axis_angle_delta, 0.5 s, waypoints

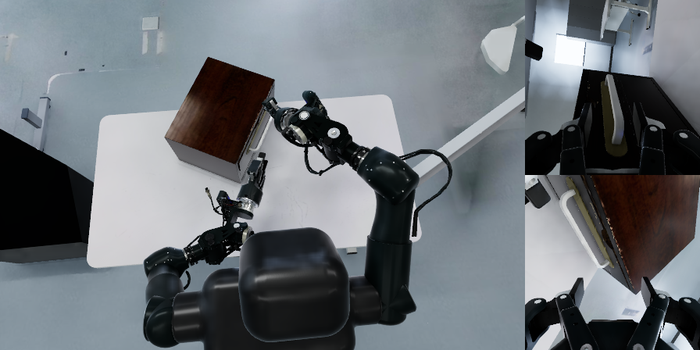R 544 -53 280, 55 24 -80, 62 51 59, 70. L 452 -11 165, 91 -39 -12, -17 -11 -98, 45. Camera 29 15 1253, 32 -2 -95, -9 -100 -1

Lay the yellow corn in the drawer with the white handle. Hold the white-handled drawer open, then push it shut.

right position: 0.0 -0.1 -0.1; rotation: 0.55 0.30 -0.78 0.7; gripper: 7.1
left position: -1.6 -0.4 1.6; rotation: -0.63 -0.75 -0.20 0.5; gripper: 4.5
